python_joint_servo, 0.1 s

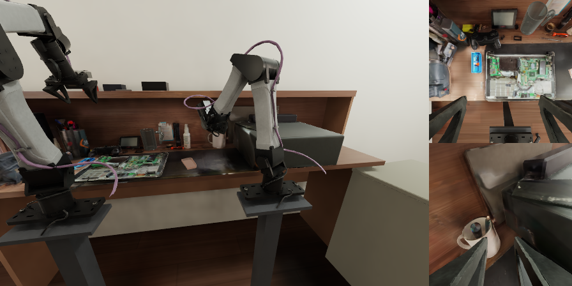R joints 31 102 50 17 62 43, 416 -228 154, 79 -55 -27, -60 -78 -18, 33. L joints 13 73 91 -80 6 11, 269 352 310, 48 0 -88, 0 -100 0, 90. Camera -395 -64 338, 94 -13 -32, -14 -99 0
right.servo_j([0.548, 1.774, 0.866, 0.294, 1.076, 0.747])
right.gripper.move(0.033)
left.servo_j([0.220, 1.276, 1.583, -1.390, 0.107, 0.193])
left.gripper.move(0.090)

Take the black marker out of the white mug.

right.servo_j([0.586, 1.966, 0.982, 0.500, 1.265, 0.797])
right.gripper.move(0.032)
